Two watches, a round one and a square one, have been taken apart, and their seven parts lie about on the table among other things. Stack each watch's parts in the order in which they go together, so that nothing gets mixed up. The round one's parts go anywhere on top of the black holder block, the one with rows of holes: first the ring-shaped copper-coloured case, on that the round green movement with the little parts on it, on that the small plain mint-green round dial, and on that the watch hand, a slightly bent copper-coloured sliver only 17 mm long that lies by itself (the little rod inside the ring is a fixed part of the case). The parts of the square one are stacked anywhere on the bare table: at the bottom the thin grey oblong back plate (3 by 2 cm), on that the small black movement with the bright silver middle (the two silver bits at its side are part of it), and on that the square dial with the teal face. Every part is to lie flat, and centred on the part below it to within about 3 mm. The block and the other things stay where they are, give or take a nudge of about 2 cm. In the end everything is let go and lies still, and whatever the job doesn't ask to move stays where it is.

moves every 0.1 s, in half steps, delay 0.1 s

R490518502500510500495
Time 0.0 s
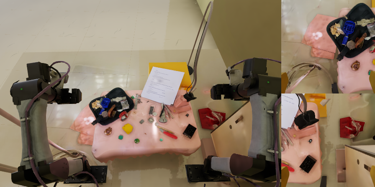C555 R593650352501588547600499499093 L414648347497587549600501503093

R480538503498522500495
R470558505498528500490
R465558510504532499490
R472552513510534498490
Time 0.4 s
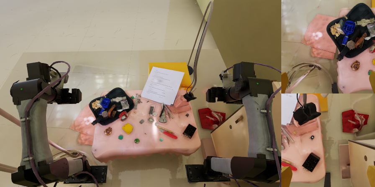C555 R588659351502591541600500494083 L414648347497587549600501503093

R475550518514536497490
R476552520514536497490
R472554523514536497493
R484530520514530497500
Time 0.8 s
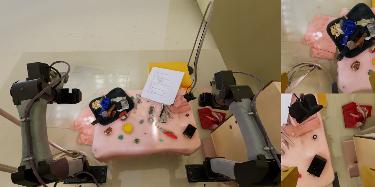C555 R582671351508592538598499483069 L414648347497587549600501503093

R484530520516530496490
R483540523514532497495
R472560519509532496494
R470568519510534498490
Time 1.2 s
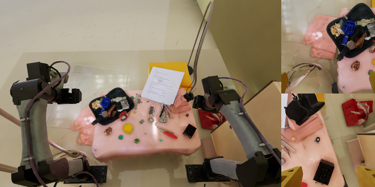C555 R577680352512591539596499472060 L414648347497587549600501503093

R471572523507536496495
R472574523507536496494
R485546522510528498500
R489548521512528497495
